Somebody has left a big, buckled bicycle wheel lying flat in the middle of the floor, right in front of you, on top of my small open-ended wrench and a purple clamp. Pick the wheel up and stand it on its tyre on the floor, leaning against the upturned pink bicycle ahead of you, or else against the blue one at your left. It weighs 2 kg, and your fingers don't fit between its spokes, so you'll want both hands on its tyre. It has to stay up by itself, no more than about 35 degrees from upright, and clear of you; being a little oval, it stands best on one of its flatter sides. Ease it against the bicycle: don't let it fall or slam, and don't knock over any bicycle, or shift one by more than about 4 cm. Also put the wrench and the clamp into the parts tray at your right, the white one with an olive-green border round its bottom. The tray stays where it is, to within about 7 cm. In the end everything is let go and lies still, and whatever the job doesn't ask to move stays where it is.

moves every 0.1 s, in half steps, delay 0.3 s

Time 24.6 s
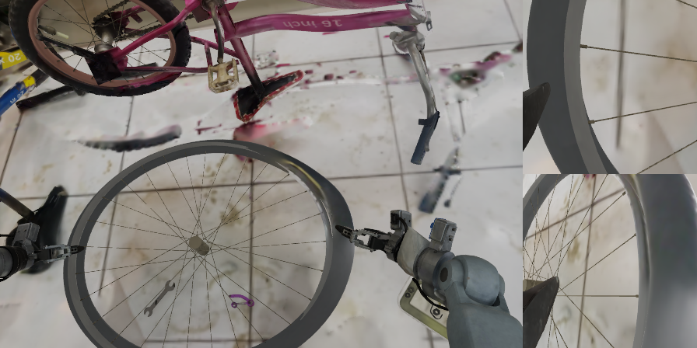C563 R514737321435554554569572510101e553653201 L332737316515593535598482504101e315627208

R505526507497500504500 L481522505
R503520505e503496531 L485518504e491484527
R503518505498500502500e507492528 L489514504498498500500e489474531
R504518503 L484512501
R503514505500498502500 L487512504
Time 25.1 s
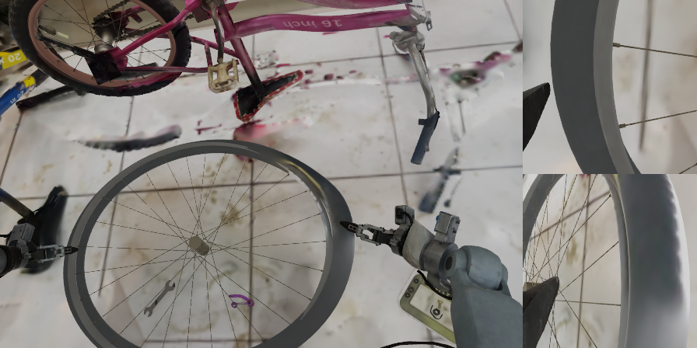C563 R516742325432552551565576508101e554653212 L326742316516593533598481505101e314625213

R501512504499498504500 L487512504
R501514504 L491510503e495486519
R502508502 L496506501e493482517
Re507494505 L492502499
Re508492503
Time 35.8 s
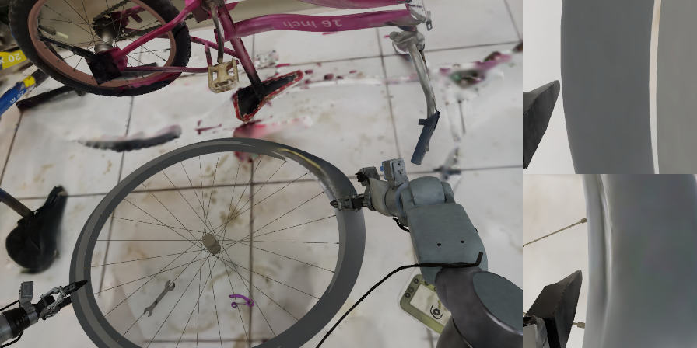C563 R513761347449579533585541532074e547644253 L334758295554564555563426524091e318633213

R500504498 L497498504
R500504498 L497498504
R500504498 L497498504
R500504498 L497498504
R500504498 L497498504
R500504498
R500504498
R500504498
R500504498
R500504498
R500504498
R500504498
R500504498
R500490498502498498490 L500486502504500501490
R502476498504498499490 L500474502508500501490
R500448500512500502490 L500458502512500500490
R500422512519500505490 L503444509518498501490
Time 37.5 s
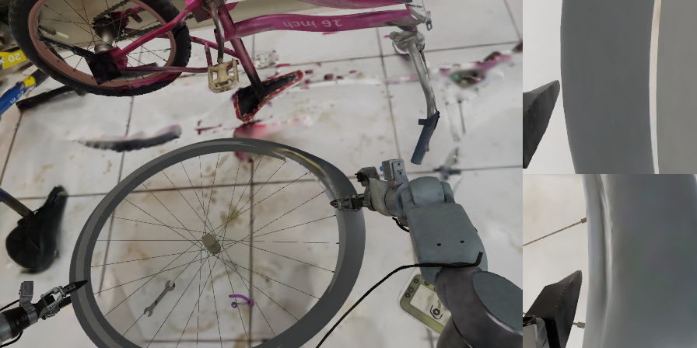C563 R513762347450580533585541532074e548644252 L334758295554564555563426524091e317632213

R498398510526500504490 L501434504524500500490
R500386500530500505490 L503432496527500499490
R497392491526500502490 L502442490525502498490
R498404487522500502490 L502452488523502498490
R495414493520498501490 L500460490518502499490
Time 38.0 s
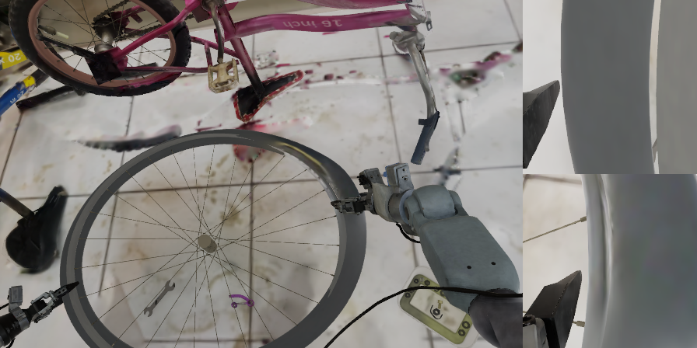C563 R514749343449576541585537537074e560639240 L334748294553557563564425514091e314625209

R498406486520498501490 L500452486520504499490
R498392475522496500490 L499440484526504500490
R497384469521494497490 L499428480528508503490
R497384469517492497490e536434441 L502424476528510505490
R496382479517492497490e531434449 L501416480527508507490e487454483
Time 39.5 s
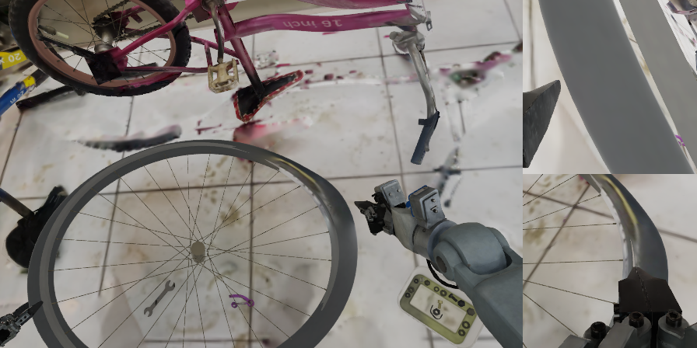C563 R518715327453568556586520548000e580615213 L332720283556534576569431480090e309611201

R496494501 L502496502
L502496502
hold
hold
hold
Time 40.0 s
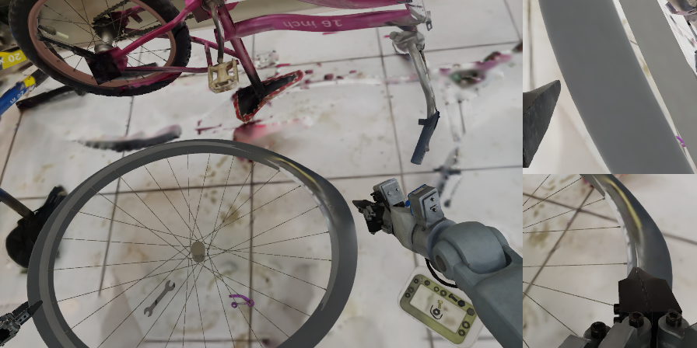C563 R517714328452567557585521548000e580615213 L332720283556533576569431479090e309611201

hold
R504508499496500501540 L504506501500498498490
R509516497491502505540 L506512501498496498490
R518526503486504508540 L513528504492494497490
R520532501484504509540 L522542504489492496490
R526536502484506509540 L532554503487490494490
R524538500482506509540 L540560505485490491490
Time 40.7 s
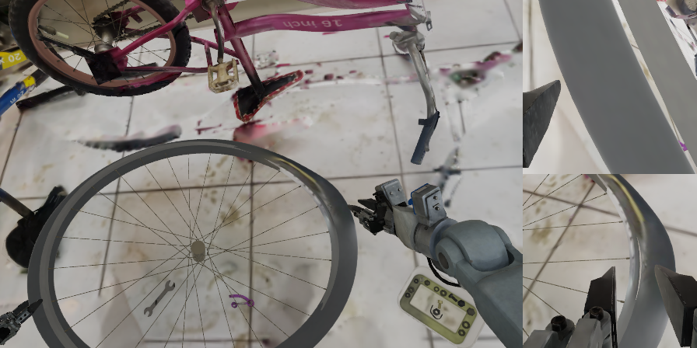C563 R517716327450568553585526547034e579616214 L332720285555533577569431480090e310612201

R524540500482506509533 L541562507484488489490
R524538500484506509520 L541564509482488489490
R525538498482506509508 L541568507481488491490
R524538500482506509500 L541566509481488491490
R524536502484504509500 L537564506481488491490
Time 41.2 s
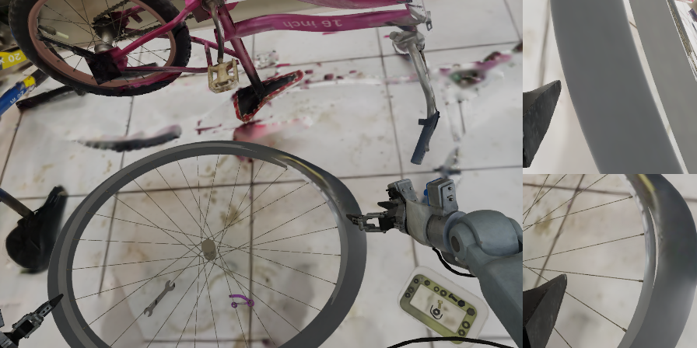C563 R522724326445570545583541538096e577621218 L336734287549540578567426495089e313620199

R527540499482504509500 L534560506481488491490e522538490
R528540501482506509500 L524556512483492493490
R526538500482506509500 L515550519485496493490
R527542499482506509500 L502540535489502496490
R526542500485506507500 L498538534490506496490
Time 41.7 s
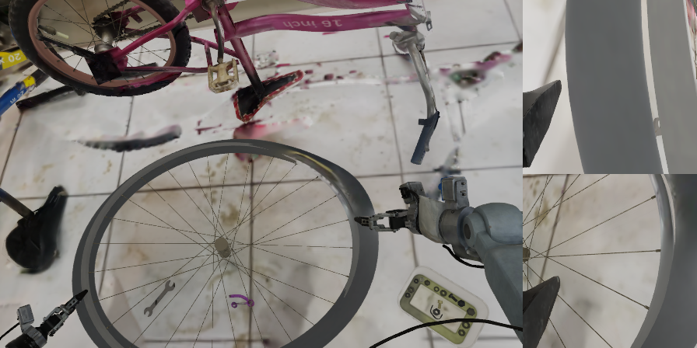C563 R526733325439571535579554528100e573627225 L342749290543549576563423514089e317629199

R520530501489504502500 L503532519492504499490
R516528501494502501500e486502532 L507530507492506499490
R510528502495502503500e484504534 L507530505490508498490
R509532497494502501500 L507528505492508499490
R508520499 L511528496492506499490
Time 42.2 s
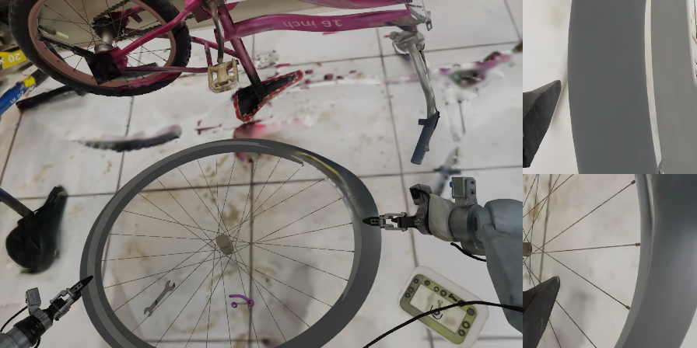C563 R531741325435570529576563517100e567633233 L340754299546551573561422516089e321636204

R506514501 L512528490492504499490
R502516502 L512526488492504499490
R498518502 L513526486492504499490
R500516500 L513524486494504501490
R502516500e490502521 L513524486494502501490
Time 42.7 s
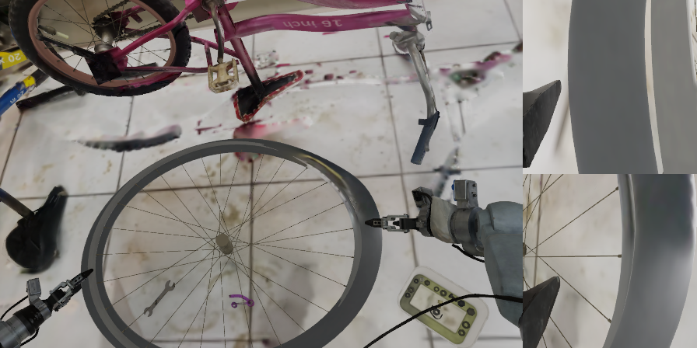C563 R532746324434570528575564515100e564635238 L339755304549551570561422514089e322639209

R502512502e493498519 L515526484492502499490
R500508498 L515526482492502499490
L514524480492502501490
L516524478492502501490
L516524478492502501490
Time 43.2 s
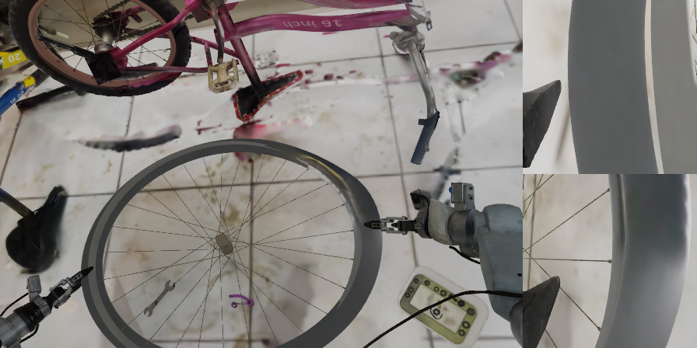C563 R532749324434570528575564515100e562636241 L339755305550551570561422513089e323640211

L516524478492502499490
L516524478492502499490
L516524478492502499490
L514522480494502501490
L516522480494502501490
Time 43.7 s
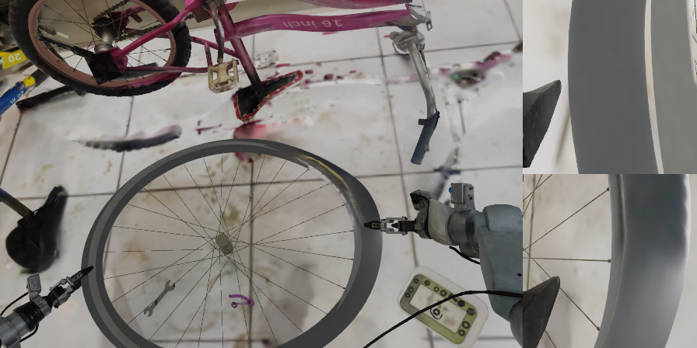C563 R532750324435570528575564515100e562636241 L339755306550551570561422513089e323640211

L516522480494502501490
L516520480494502499490
L516518480
L515518482
L515518482
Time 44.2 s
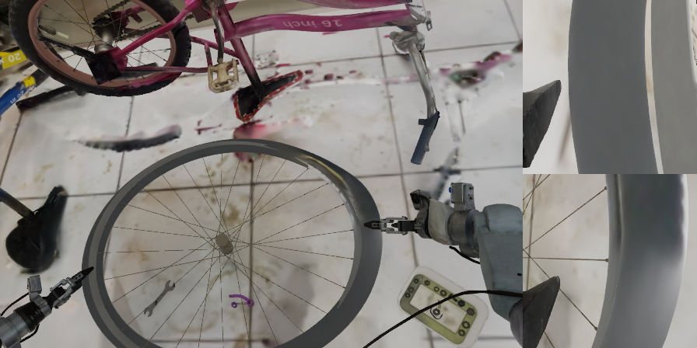C563 R532750324435570528575564515100e562636241 L339756305550552569561422514089e323640211

L515518482
L515518482
L515518482
L515518482
L515518482
L515518482
R495514515500502498500 L515518482
R489526531501504496500 L515518482
R482532535501506496500 L515518482
R489530531501506494500 L515518482
R497518518 L515518482
R492514511 L515518482
R489518504 L515518482
R486520502 L515518482
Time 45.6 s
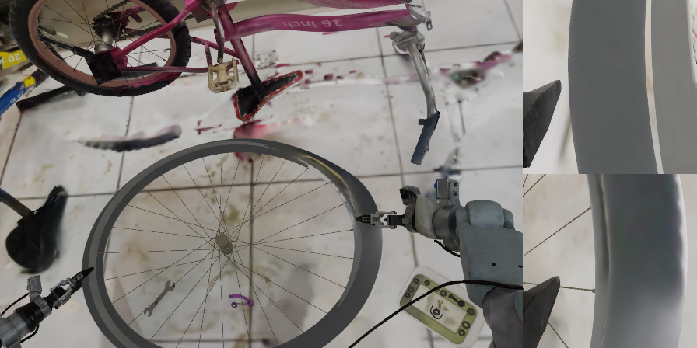C563 R528756331438572530578561513100e556640246 L339756305550552569561422514089e323640211

R490518498 L515518482
R494514497 L515518482
R494510497500500500487 L515518482
R492512497500500500487 L515518482
R491514494500500500491 L515518482
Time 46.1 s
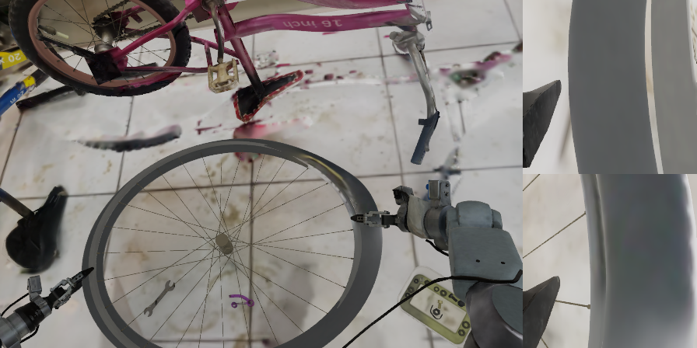C563 R526760333438572531578561512100e551643249 L339756305550552569561422514089e323640211

R491514492 L515518482
R497510493498500500460 L515518482
R499506496498500500460 L515518482
R501504496498500500460 L515518482
R503504496500500500460 L515518482
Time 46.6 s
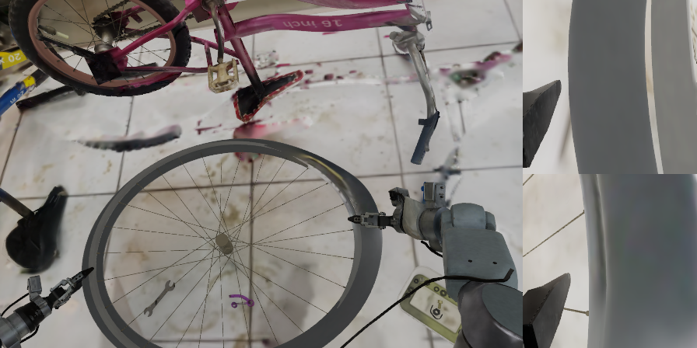C563 R524762333439572532578561513083e549644249 L339756305550552569561422514089e323640211

R503504496500500500460 L515518482
R505504497498500500460 L515518484
R503504496 L515518484
R505504497 L515518482
R505504497 L515518482
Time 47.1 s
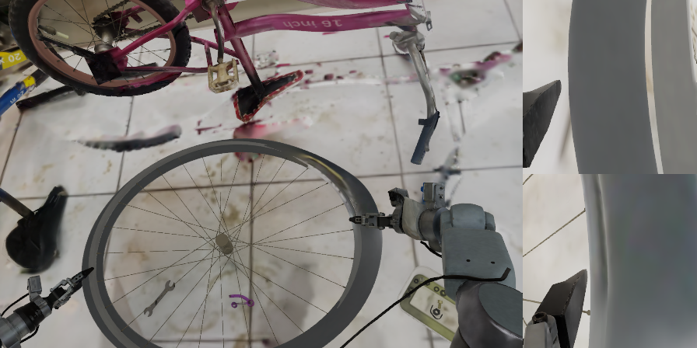C563 R523762333438572531578562513067e549644250 L339756305550552569561422514089e323640211

R503504496 L515518484
R503504496 L515518484
R505504497 L515518482
R505504497 L515518482
R503504496 L515518484
R503504496 L515518484
R502504498 L515518482
R502504498 L515518482
R505504497 L515518484
R505504497 L515518484
R503504496 L515518482494502499514
R503504496 L515518482494502499513
R503504496 L515516484494502499511
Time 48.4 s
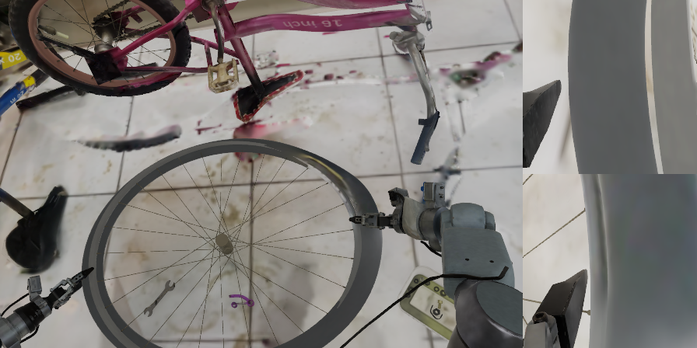C563 R523762333438572531577562512066e548645250 L339756305550552569561422514089e323640211

R503504496 L508510489
R503504496 L503506494
R503504496 L501504494
R503504496 L501504496
R503504496
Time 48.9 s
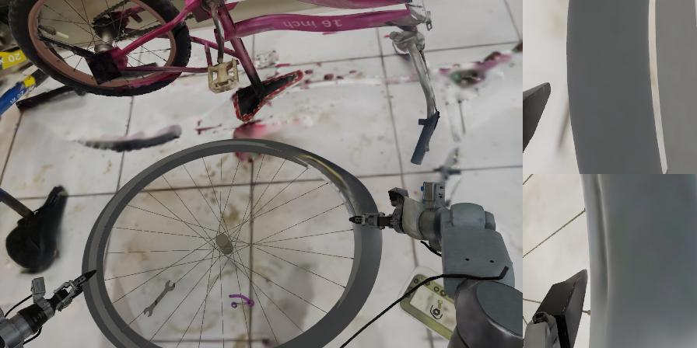C563 R523762333438572531577562512066e548645250 L341758303551553568561422515101e323640211

R502504498
R502502498
R502502498
R502502498
R502502498
R502502498
R502502498
R502502498
R502502498
R502502498
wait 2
L493496515498506502500
L489494529497512504500
L485490530499508504500
L489494527499504504500
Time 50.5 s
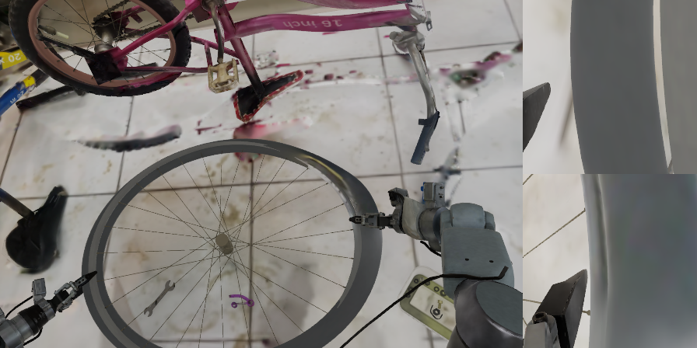C563 R523762333438572531578562512067e548645250 L341758303552554566561422515101e323641211

L497500520497506504500
L498496524498506502500
L499496520500504502500
L499498518500504502500
L500500512
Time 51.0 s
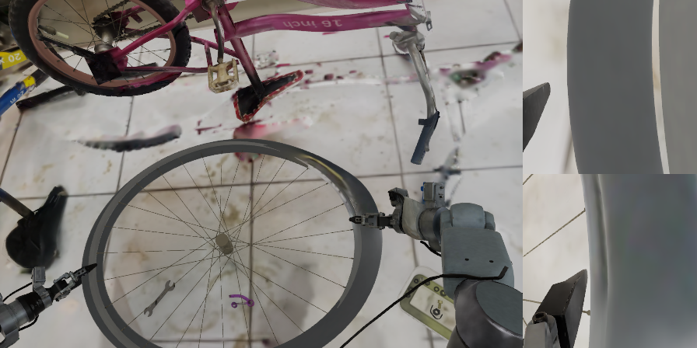C563 R523762333438572531578562512067e548645250 L340758309555557561564425513101e323641217

L499498516500502500500
L502502514500504502500
L500498512
L499496506500500500460
L500498500500500500460
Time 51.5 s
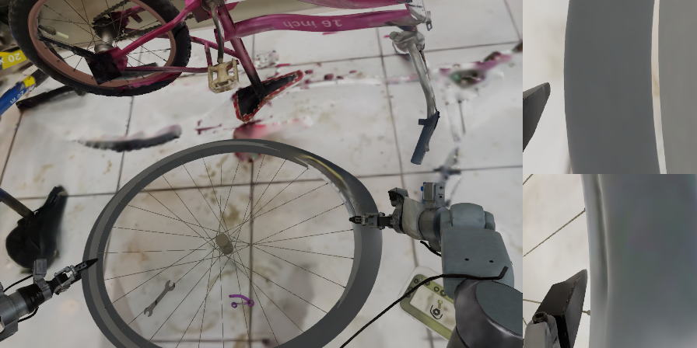C563 R523762333438572531578562512067e548645250 L340758312556558559566426511101e324642221

L500498502500500500460
L500498502500500500460
L500498502500500500460
hold
hold
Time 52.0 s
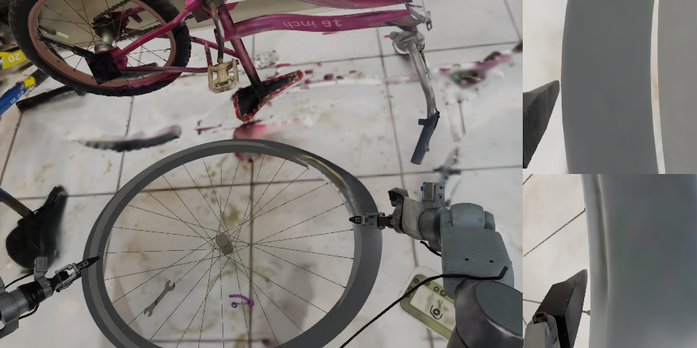C563 R523762333438572531578562512067e549644250 L340758313556559558566426511091e324642222

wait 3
R498490498506500499490 L504494501506500499490
R494480499511500498490 L508488501511500498490
R490450498516500501490 L506476499515500496490
R489430504518500501490 L504466501517500495490
R483434513515500505490 L501466508515500496490
R479440517515500505490 L496464513515498496490
R480442513513500504490 L494466511515498496490
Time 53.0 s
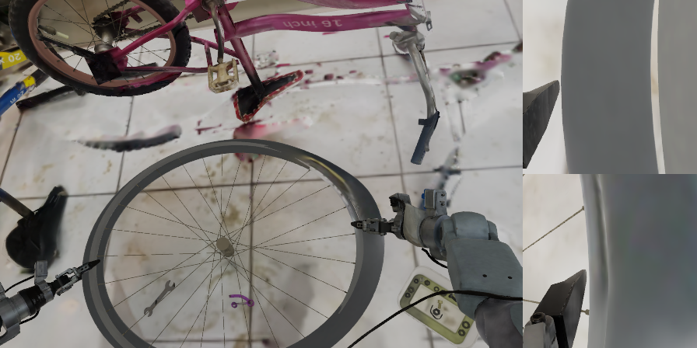C563 R525760329441573535580558515068e557642242 L341758311557556561566425507091e324642220

R482442511513500504490 L499470508513500496490
R482448513513500506490 L498472510511500496490
R481454515511500506490 L496474511511500498490
R481456515509500506490 L496474511511498498490
R483456515509500506490 L498474512511498498490
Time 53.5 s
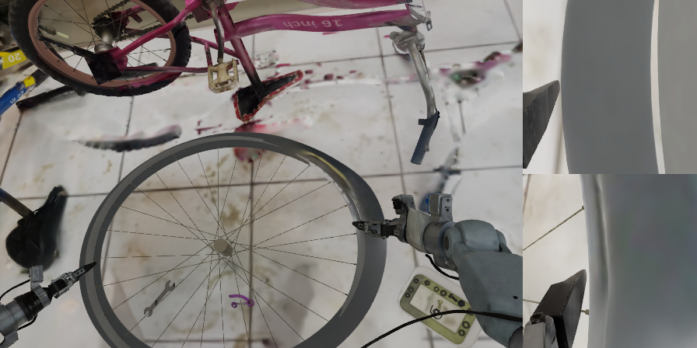C563 R525752327442571541581555520068e566636232 L341754309558550565565424501091e324642217

R483458515509500506490 L498474510509500497490
R483458515509500508490 L498476510509500497490
R483460517509500508490 L498474512509500497490
R484464520507500507490 L500478514507498497490
R484466522507500507490 L499480516507498497490
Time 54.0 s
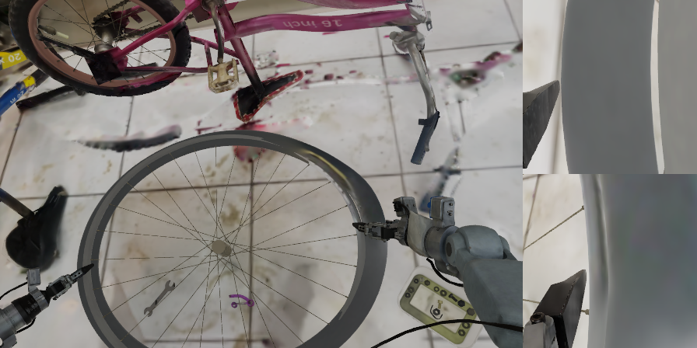C563 R524748326443570543582553522068e569633228 L341752308558547566564424498091e324641216

R484468524507500507490 L499480516507500497490
R484468524507500507490 L499480516507500497490
R484468522507500507490 L499480516507498497490
R484470522505500507490 L500484514
R487476516503500505490 L503492507
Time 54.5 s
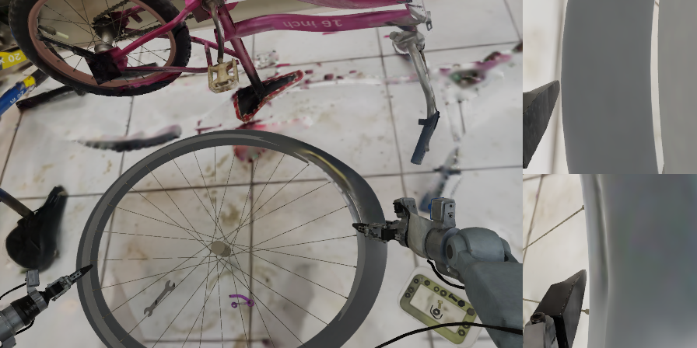C563 R524747325443569544582553522068e569632227 L340751308558546567564423497091e323641215

R490482512 L504498501
R490486512 L504498501
R490490510
R491494507 L504500499
R491496503 L505502497
